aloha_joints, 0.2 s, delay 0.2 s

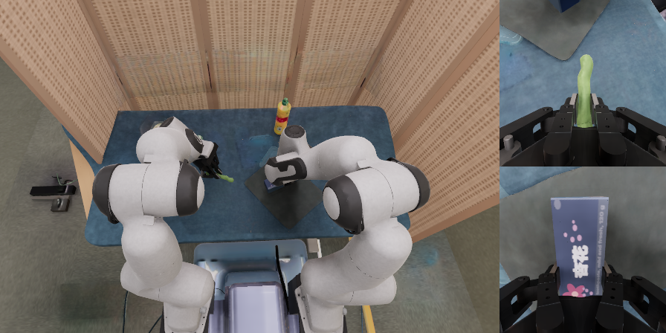R joints -5 10 20 -142 -6 150 42, 449 -127 79, -4 -1 -100, -92 -39 4, 43. L joints -12 11 12 -136 -42 130 94, 454 157 105, -14 -48 -86, -95 30 -1, 15. Camera -102 42 1176, 48 -2 -87, 0 -100 2
[-0.215, 0.191, 0.206, -2.382, -0.732, 2.261, 1.647, 0.18, -0.093, 0.177, 0.349, -2.484, -0.106, 2.612, 0.727, 0.51]

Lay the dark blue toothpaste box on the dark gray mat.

[-0.275, 0.224, 0.143, -2.283, -0.695, 2.215, 1.571, 0.00, -0.209, 0.066, 0.329, -2.741, -0.066, 2.806, 0.238, 0.04]
